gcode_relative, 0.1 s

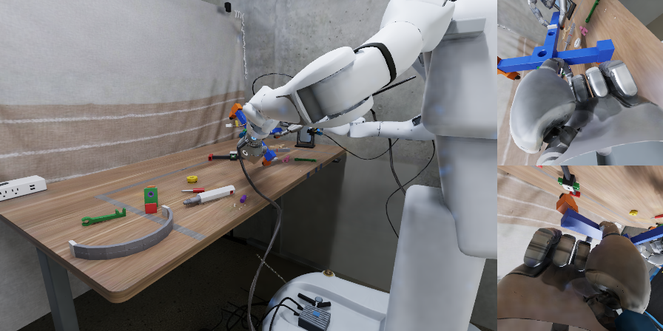R 495 -121 161, 66 37 -65, -72 6 -70, 25, tips -48 -145 233, -46 -178 233, -20 -142 134, 1 -143 131, 21 -149 123. L 491 45 154, 9 -99 6, 26 -4 -97, 0, tips -57 161 213, -58 167 214, -32 149 122, -11 151 120, 9 157 112. Camera -16 916 329, 50 -82 -27, -85 -52 0

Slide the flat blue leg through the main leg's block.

T1 G91 G1 X0.0 Y0.0 Z0.0 A0.0 B0.0 C0.0 S0.0
T2 G91 G1 X-0.3 Y-2.6 Z-0.4
